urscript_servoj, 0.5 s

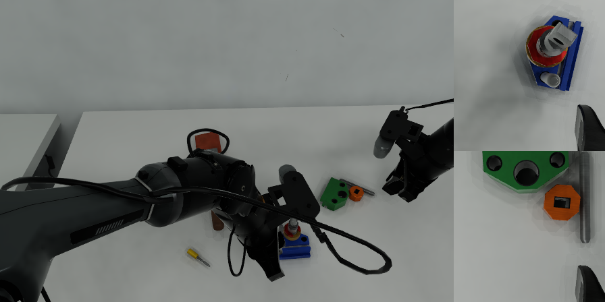R joints -2 112 -71 23 44 -72, 400 -259 56, 19 27 -94, 81 -58 -1, 15. L joints -44 107 -71 -15 39 40, 277 -24 75, 9 -34 -94, -97 -26 0, 15. Camera 25 29 580, 67 2 -74, -2 -100 -5
servoj([-0.0299, 1.9481, -1.2329, 0.3997, 0.7749, -1.2550]) # right
rq_move(217) # right
servoj([-0.7730, 1.8736, -1.2428, -0.2590, 0.6805, 0.7059]) # left
rq_move(218) # left

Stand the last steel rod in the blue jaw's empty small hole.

servoj([0.0080, 2.0271, -1.3257, 0.2905, 0.7966, -1.1580]) # right
rq_move(220) # right
rq_move(219) # left
